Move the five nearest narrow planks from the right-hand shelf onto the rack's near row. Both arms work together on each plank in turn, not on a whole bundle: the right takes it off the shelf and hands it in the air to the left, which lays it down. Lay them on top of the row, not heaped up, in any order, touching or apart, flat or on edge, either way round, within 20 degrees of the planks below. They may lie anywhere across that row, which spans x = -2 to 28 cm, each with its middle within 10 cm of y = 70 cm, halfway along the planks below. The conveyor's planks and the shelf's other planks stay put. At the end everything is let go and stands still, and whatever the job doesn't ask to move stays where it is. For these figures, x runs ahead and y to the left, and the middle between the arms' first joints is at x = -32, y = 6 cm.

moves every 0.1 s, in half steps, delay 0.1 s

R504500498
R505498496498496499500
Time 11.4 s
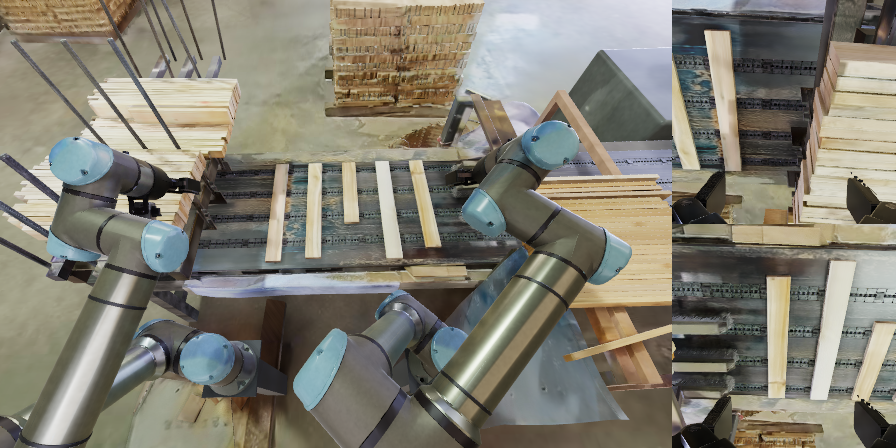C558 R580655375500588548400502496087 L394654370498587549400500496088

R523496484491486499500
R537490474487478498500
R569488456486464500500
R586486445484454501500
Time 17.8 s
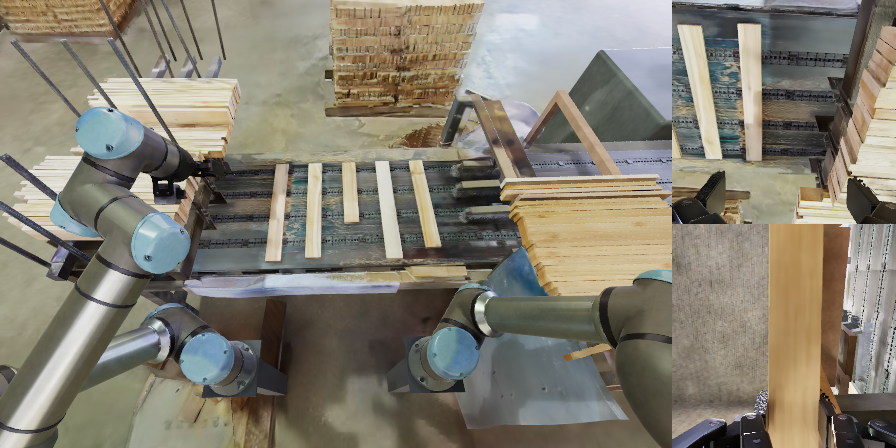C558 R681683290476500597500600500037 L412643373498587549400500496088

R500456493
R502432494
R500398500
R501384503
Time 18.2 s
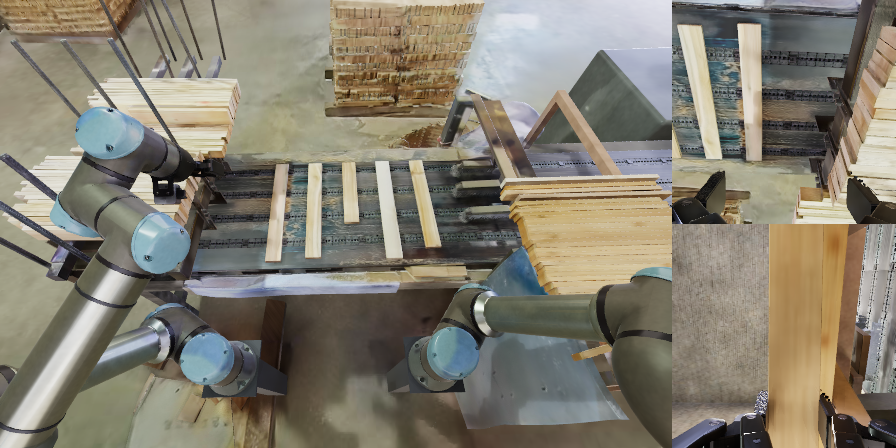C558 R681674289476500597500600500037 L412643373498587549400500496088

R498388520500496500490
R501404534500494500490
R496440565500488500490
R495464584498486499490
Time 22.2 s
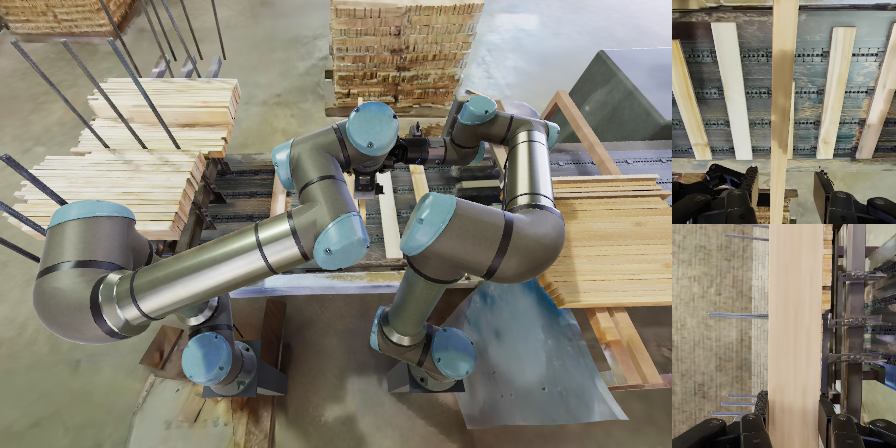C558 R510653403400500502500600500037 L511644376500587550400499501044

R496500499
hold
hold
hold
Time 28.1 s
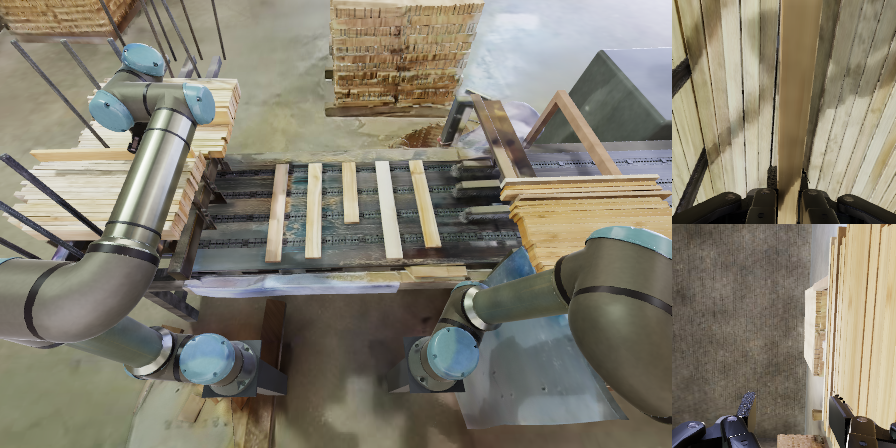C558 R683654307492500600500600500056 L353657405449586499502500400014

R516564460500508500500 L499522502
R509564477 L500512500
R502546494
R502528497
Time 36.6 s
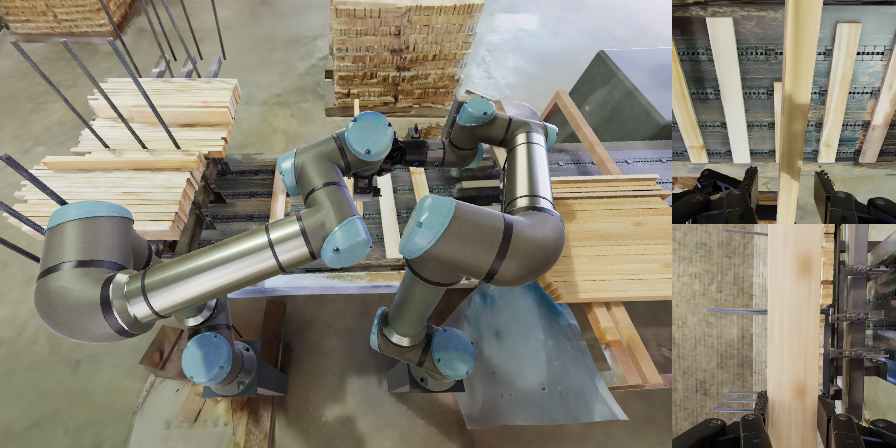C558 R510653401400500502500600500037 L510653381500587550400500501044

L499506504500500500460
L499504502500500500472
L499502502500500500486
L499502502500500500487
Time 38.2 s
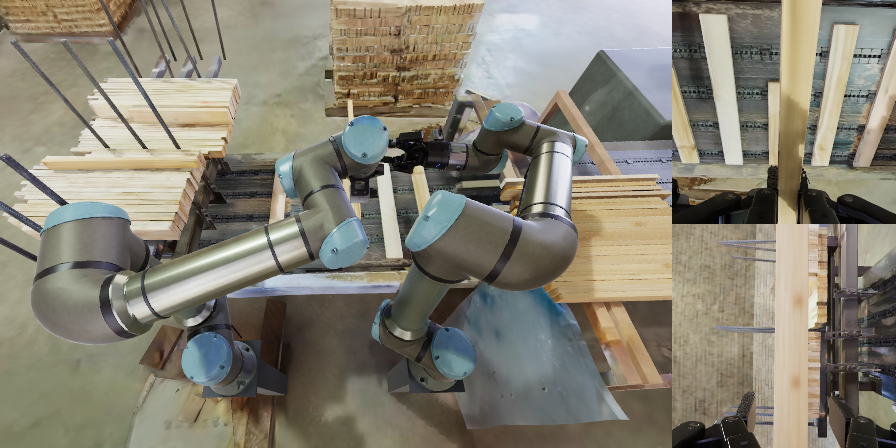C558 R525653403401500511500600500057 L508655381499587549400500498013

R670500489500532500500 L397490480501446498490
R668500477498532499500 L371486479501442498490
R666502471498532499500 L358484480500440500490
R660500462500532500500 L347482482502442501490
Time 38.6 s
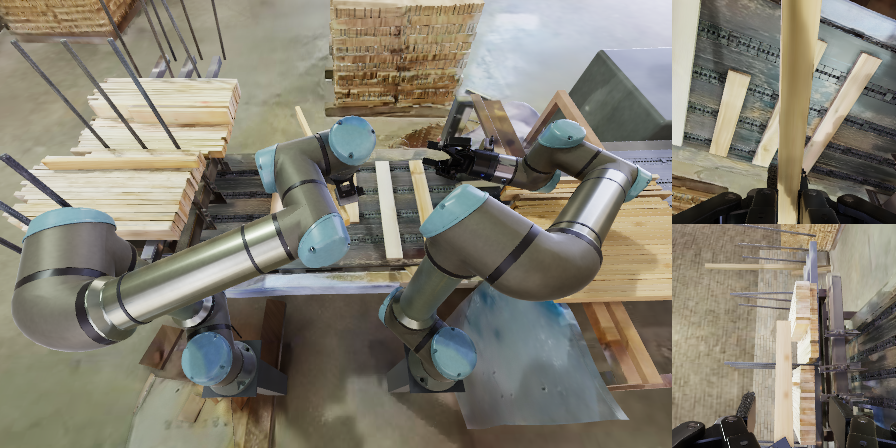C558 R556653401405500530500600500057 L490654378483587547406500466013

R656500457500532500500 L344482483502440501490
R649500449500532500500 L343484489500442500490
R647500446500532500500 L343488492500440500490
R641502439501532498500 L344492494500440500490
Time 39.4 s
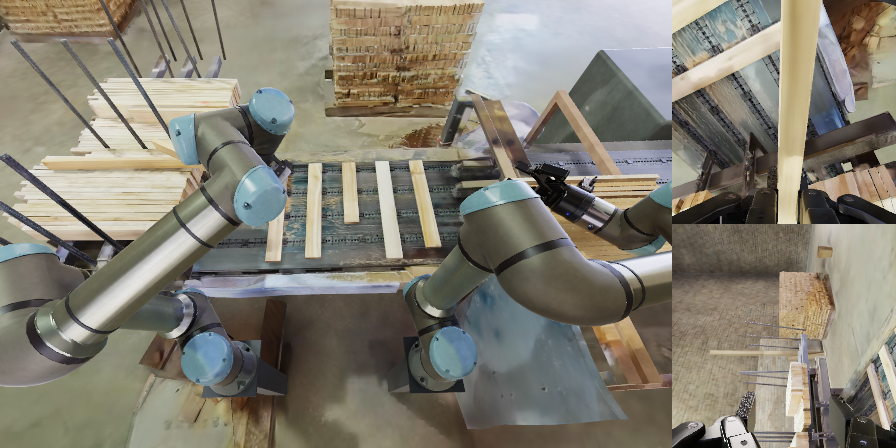C558 R613653381426500568500600500057 L430650374453586521459500409013

R627502422500532500500 L343498509502442501490
R624502415500532500500 L343498523502448501490
R621500413500532500500 L346498533500456500490
R616500405500532500500 L346498547500474500490
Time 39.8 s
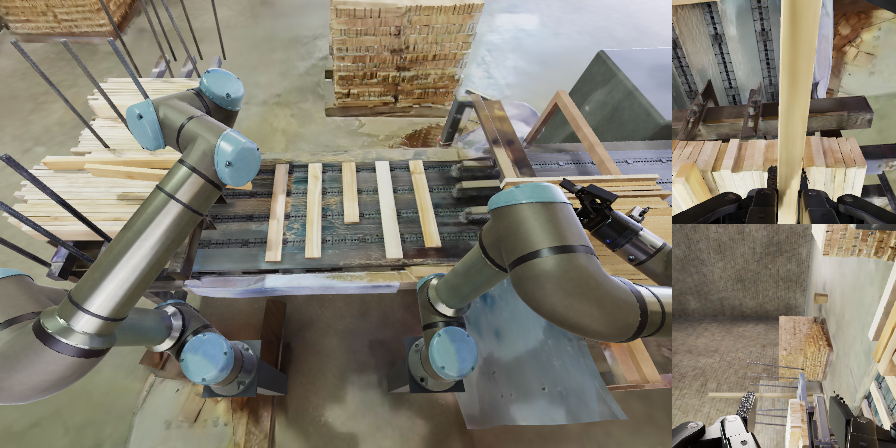C558 R635653366441500581500600500057 L401650376449586504493500400013

R615500404500532500500 L344498553500486500490
R610502396500532500500 L351500558
R608502392500532500500 L358498558
R603502386500532500500 L382498552
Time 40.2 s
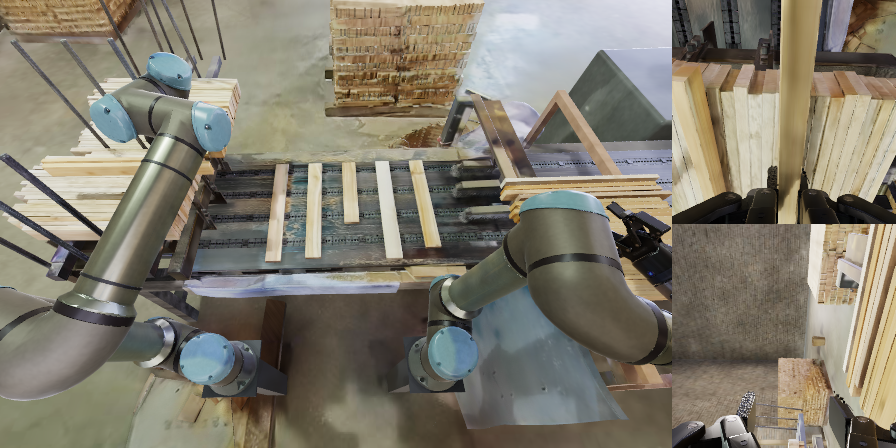C558 R655653348459500591500600500057 L374650386449586499502500400013

R600500382500532500500 L396498545
R593500375500532500500 L429502533
R591500371500532500500 L446504526
R577506374500530500500 L473514515
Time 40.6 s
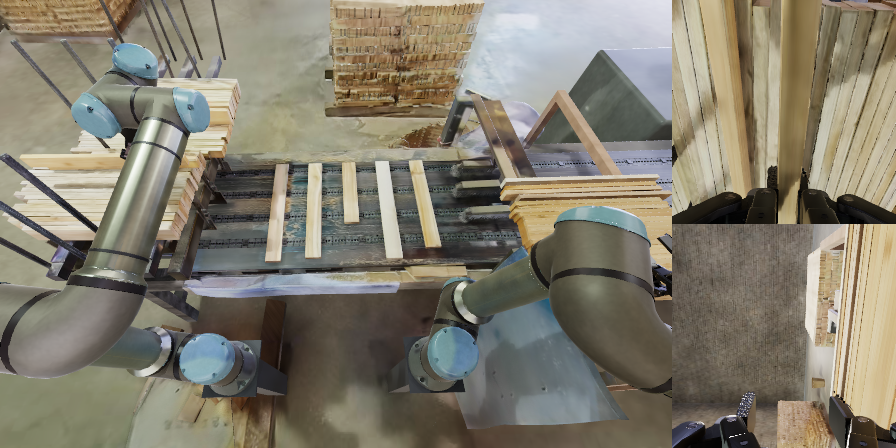C558 R673653327478500598500600500057 L356650394449586499502500400013

R569512378500528500500 L483522508
R548534402502522501500 L494536501
R538550424500518500500 L497542501
R519562458500510500500 L500540500
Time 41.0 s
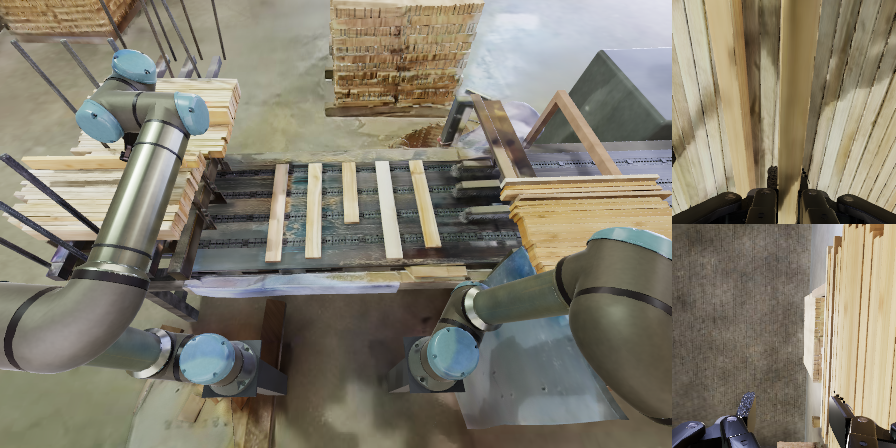C558 R684655308493500600500600500057 L354654395449586499502500400013

R513562475 L500534500
R504546491 L498520499
R501530496 L498512499
R501512498
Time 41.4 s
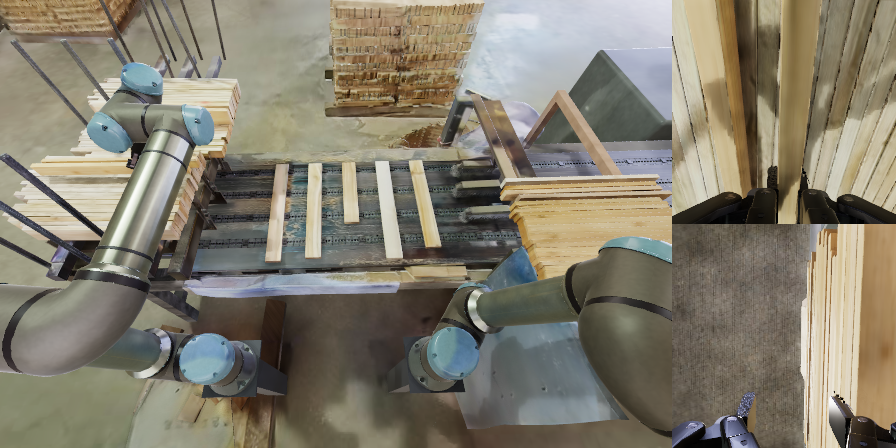C558 R686665302497500600501600500057 L354661395449586499502500400013

R501506498
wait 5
R501506498
R500510500
R501530503 L500502500
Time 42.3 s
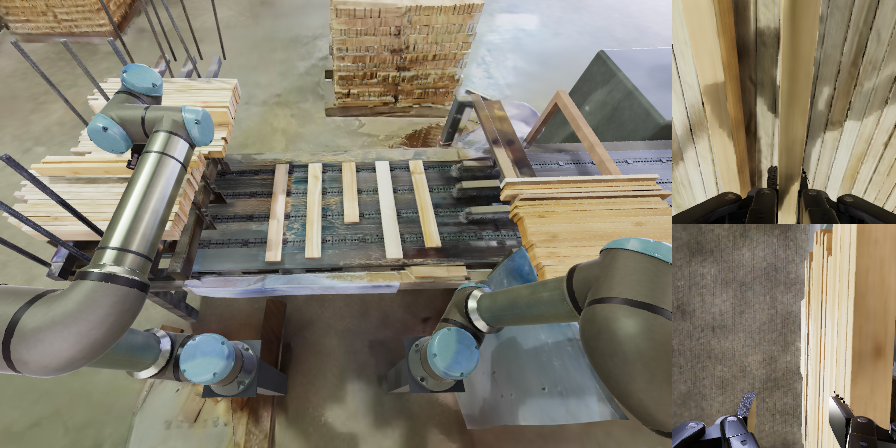C558 R686667302497500600500600500057 L353661395449586499502500400013

R500546507 L500504500
R500566510 L500506500
R498572513 L500506500
R499562519 L500506500
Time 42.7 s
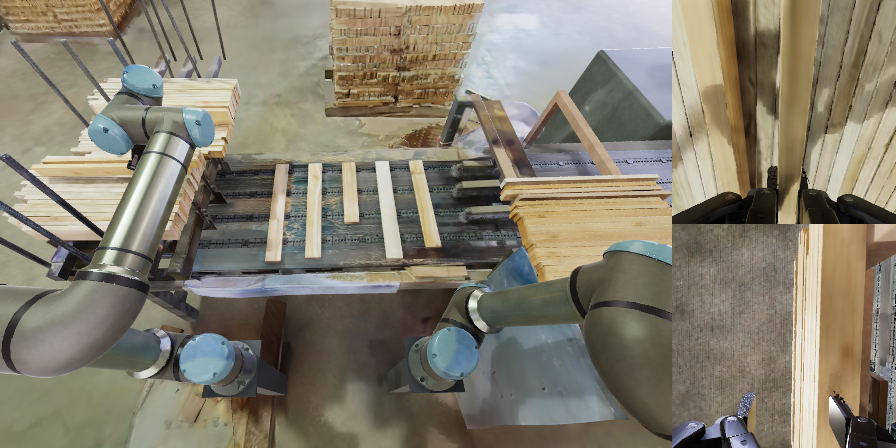C558 R686676303498500600501600500057 L353662395449586499502500400013

R499544523 L500506500
R500522529 L500506500
R500510529 L500506500
R499502523 L500506500
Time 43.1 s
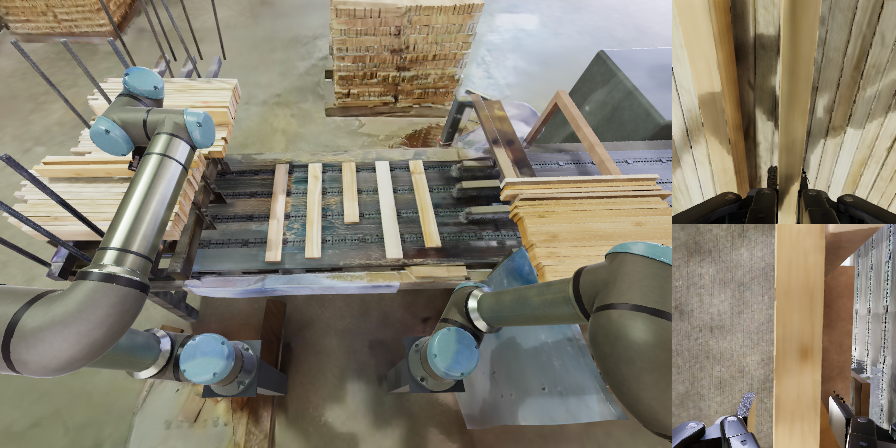C558 R686683307498500600500600500057 L353663395449586499502500400013

R499500516 L500506500
R498500506500500500460 L500504500500500500514
R499498504500500500460 L500502500500500500513
R499498502500500500460 L500500500500500500513
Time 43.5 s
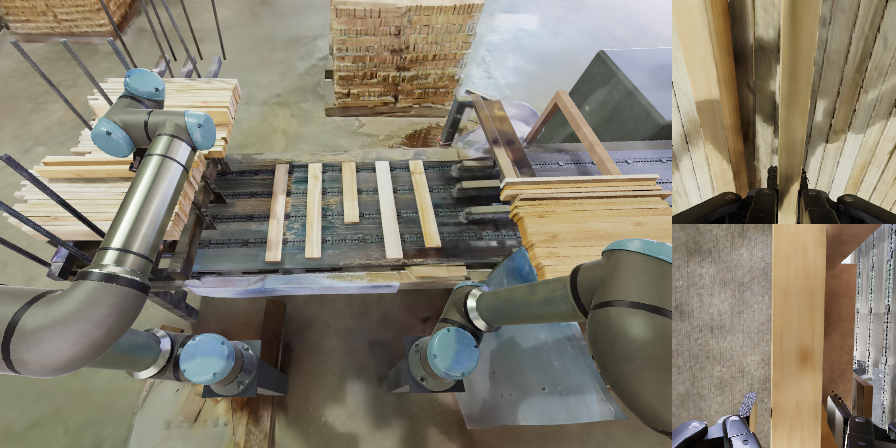C558 R686683310498500600500600500047 L353664395449586499502500400017

R499498502500500500461 L500502500500500500505
R499498502500500500464 L500502500
R499498502500500500464 L500500500
R499500502500500500464
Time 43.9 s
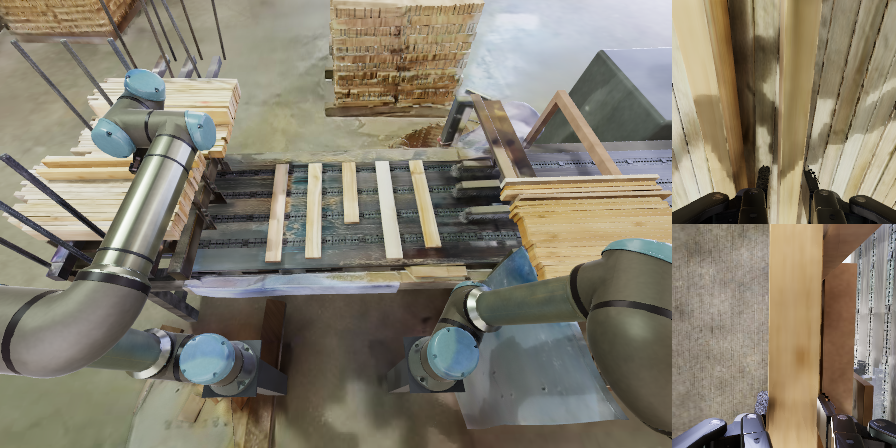C558 R686683310498500600500600500036 L353664395449586499502500400026

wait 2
R499494497 L501492498
R502488494 L500486500
R500458493 L503454499
R502432494 L504428501
R498398499 L516410501
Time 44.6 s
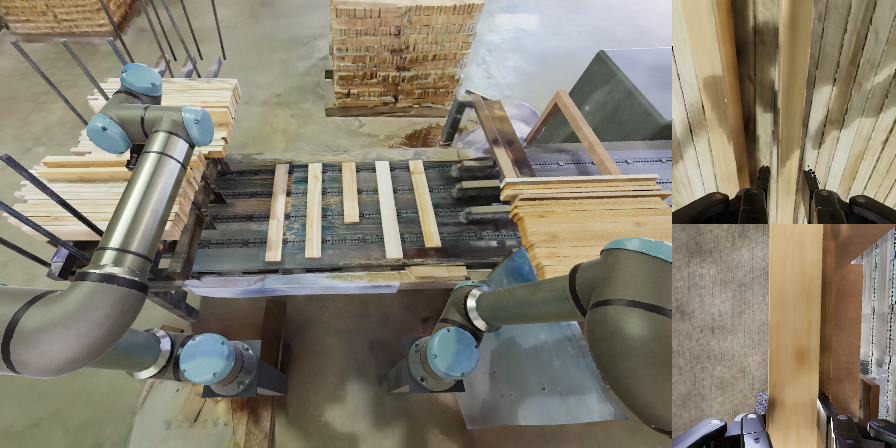C558 R686679309498500600500600500036 L353658395449586499502500400026

R499384504 L526412501
R495388521500496500490 L549438500
R492404536500492500490 L566464497
R483442564500486500490 L591492492
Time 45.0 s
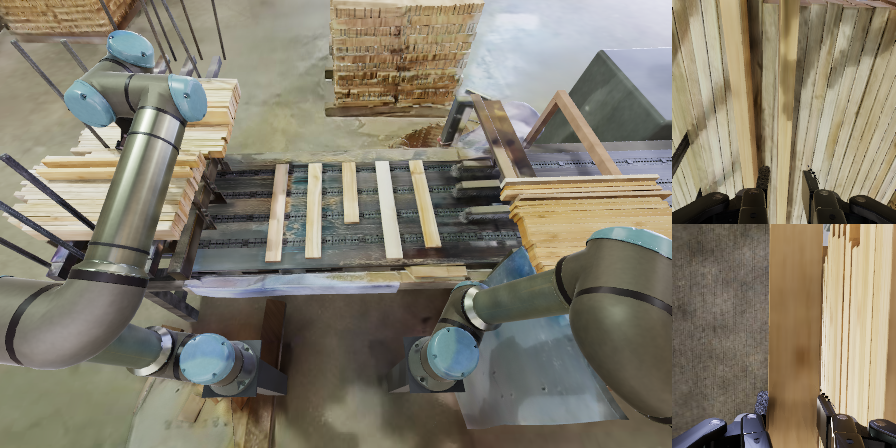C558 R685659311496500600500600500036 L359644395449586499502500400026

R477466583498482499490 L602494485
R461490609500476500490 L618500477
R452494622500474500490 L621502472
R437500631500472500490 L626502465500506500500
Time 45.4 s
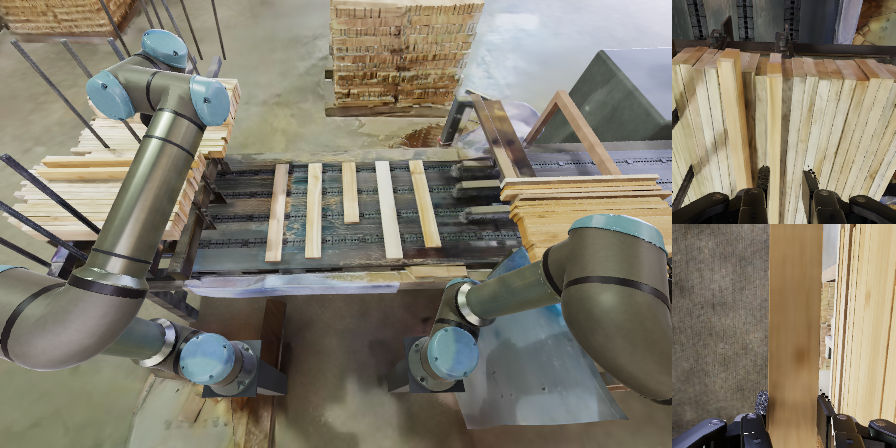C558 R682653324486500599500600500036 L375643393449586499502500400026

R429500631500470500490 L627502461500512500500
R418500626500470500490 L629500457500524500500
R416500622500470500490 L629502457500530500500
R406500615500470500490 L629502457498540499500
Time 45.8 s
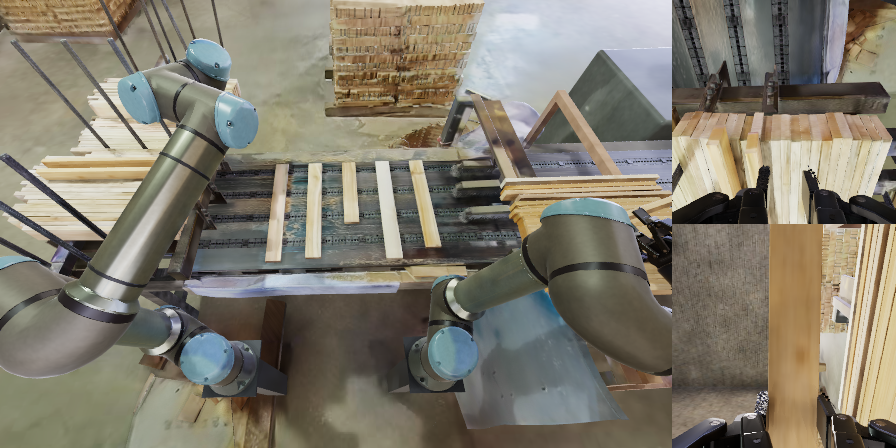C558 R667653351466500594500600500036 L401643385449586504492500400026

R401500612500470500490 L628502459498544499500
R394500604500470500490 L627500464498548499518
R390500599501470498490 L628502466500548500518
R385500593501470498490 L629502475500550500518
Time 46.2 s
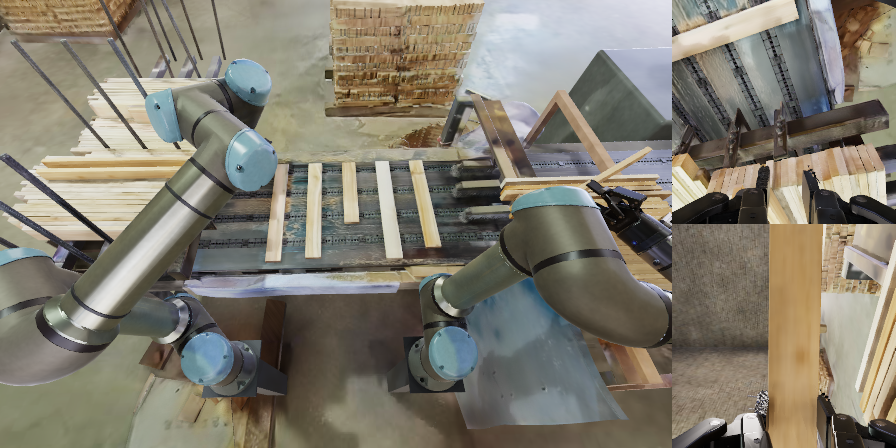C558 R649653371449500586500600500036 L424643378452586518465500406033

R380500590500470500490 L628502479501550498506
R376500582500470500490 L627500488498550499500
R372500577500470500490 L627500492498550499500
R368500569500470500490 L629500499500552500500
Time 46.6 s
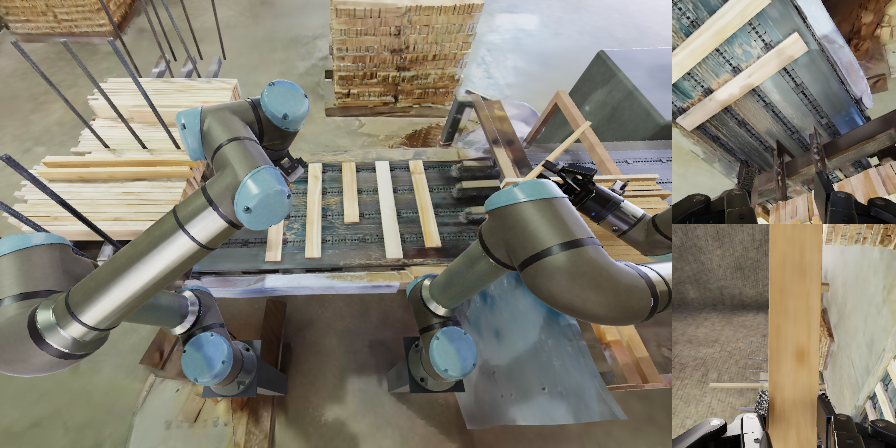C558 R627653387433500574500600500036 L448643374461586531437500422045

R365500565500470500490 L630502502500552500500
R361502557500470500490 L629502504500550500500
R359500553500470500490 L629502504500550500500
R355500546500470500490 L629500504500550500500
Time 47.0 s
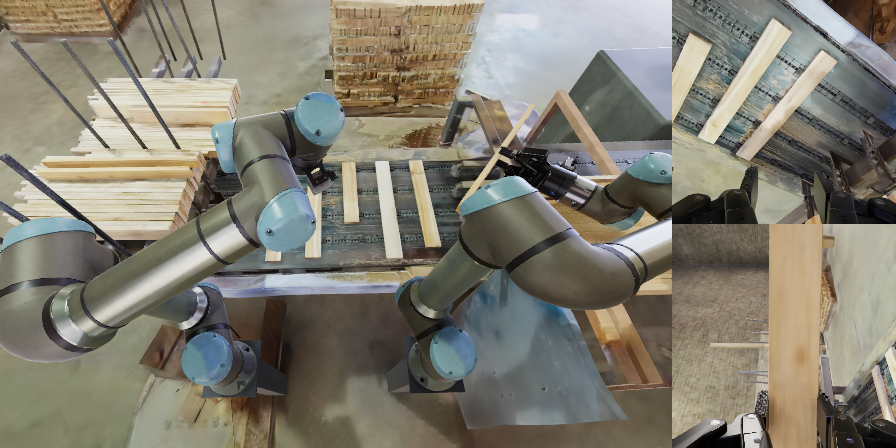C558 R602653399420500560500600500036 L471643375473587542416500446045

R354500540500470500490 L629502504500550500500
R350500531500470500490 L624502503499548502500
R349500525500470500490 L618502501500548500500
R347500514500470500490 L601502501500544500500
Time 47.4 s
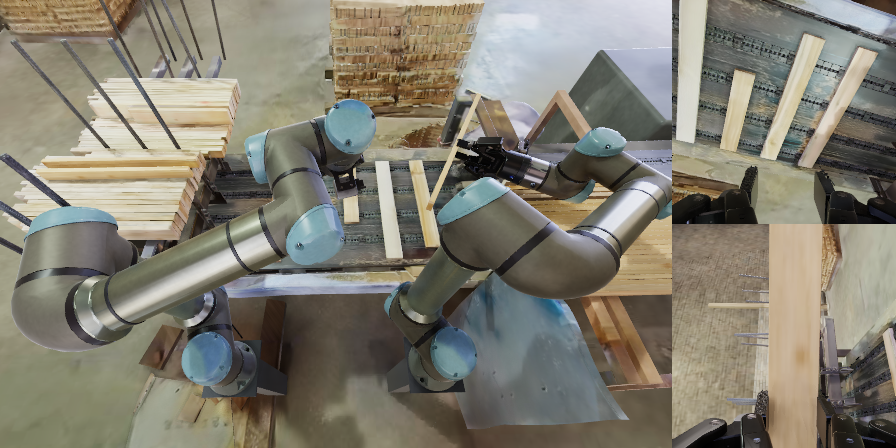C558 R575653405410500544500600500036 L494643375487587549403500475045

R346500508500470500490 L587502501500538500500
R344500497500470500490 L562502501499528502500
R344500490500470500490 L546502500499520502500
R348500478500470500490 L524502500500512500500
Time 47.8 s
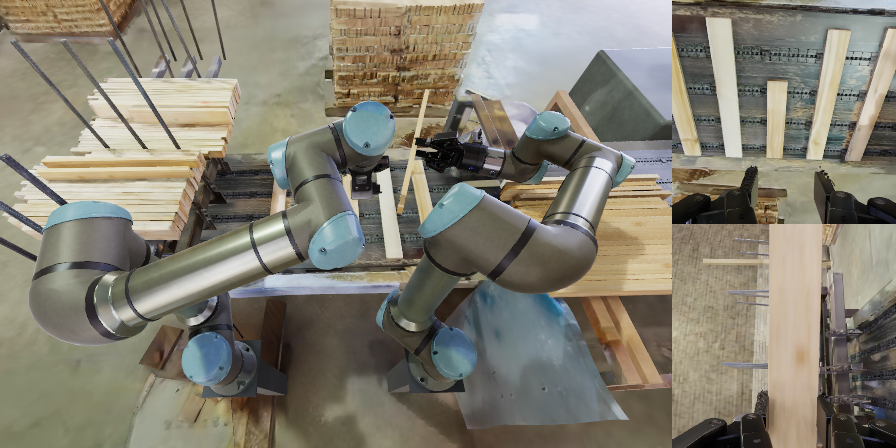C558 R546653406403500526500600500036 L508643376498587550400500497045

R350500472500472500490 L516502499500506500500
R369500468500474500490 L507502497
R386500465500478500490
R418500471500484500490
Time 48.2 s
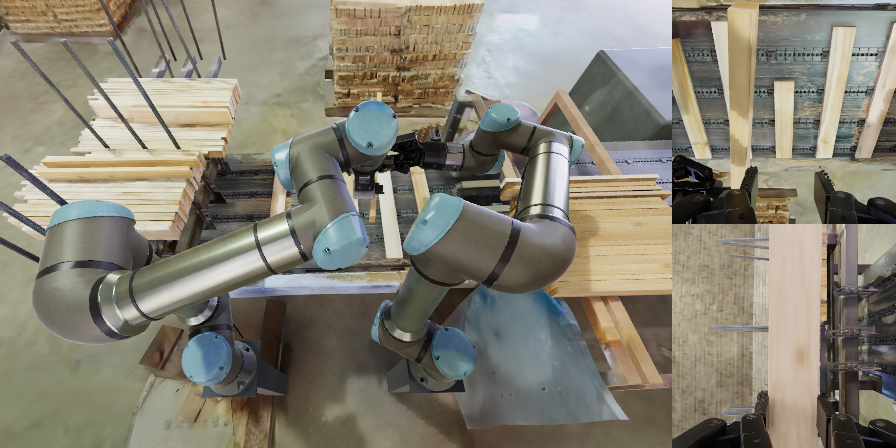C558 R520653401400500509500600499036 L510643376500586550400500501045

R438502477500488500490
R467502487501494498490
R483500493
R497500498
